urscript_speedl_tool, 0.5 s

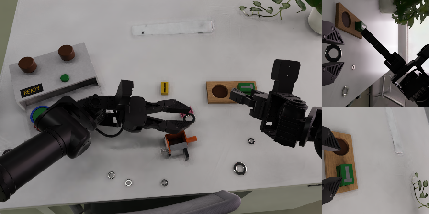R 247 704 419, -15 71 69, 98 18 2, 54. L 69 686 332, 96 27 8, 8 -1 -100, 35. Camera 767, 0 88 47, 100 0 0

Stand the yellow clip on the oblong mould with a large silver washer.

speedl(in_tool([-0.034, -0.076, -0.038, 0.50, -0.03, 0.45]), a=5) # right
rq_move(181) # right
speedl(in_tool([0.000, 0.000, 0.000, 0.00, 0.00, 0.00]), a=5) # left
rq_move(255) # left
